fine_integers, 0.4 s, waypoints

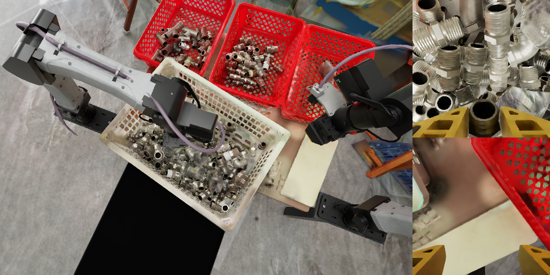R 172 -235 170, 12 17 -98, 82 -57 0, 55. L 26 113 104, 2 0 -100, -94 -35 -2, 22. Camera -127 -21 769, 26 9 -96, 36 -93 1
17220,-23518,17030,-26871,-13969,-2831,5494,2609,11336,10379,-25694,17804,-220,2202

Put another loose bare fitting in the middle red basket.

14671,-23272,17807,-26388,-14335,-2762,5536,2649,10538,13217,-26009,18148,-838,0
